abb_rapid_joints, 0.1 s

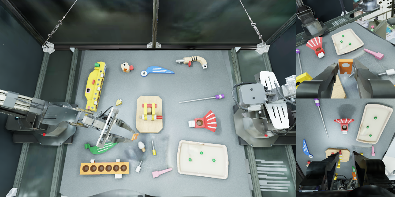R joints -1 -37 18 0 92 -2, -5 -262 315, 1 29 -96, -100 -4 -2, 25. L joints -5 -15 64 -156 28 0, -72 97 163, -27 -89 -35, -89 37 -26, 23. Camera -146 29 828, 32 1 -95, 1 -100 0
T_ROB_R: MoveAbsJ [-0.6,-37.4,17.7,0.3,92.4,-1.6], vmax, fine, tool0;
T_ROB_R: g_MoveTo 24.5;
T_ROB_L: MoveAbsJ [-4.6,-15.0,63.7,-156.2,28.2,0.0], vmax, fine, tool0;
T_ROB_L: g_MoveTo 23.0;

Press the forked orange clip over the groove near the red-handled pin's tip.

T_ROB_R: g_MoveTo 25.0;
T_ROB_L: MoveAbsJ [-0.6,-11.9,64.7,-160.4,28.2,-3.8], vmax, fine, tool0;
T_ROB_L: g_MoveTo 0.0;
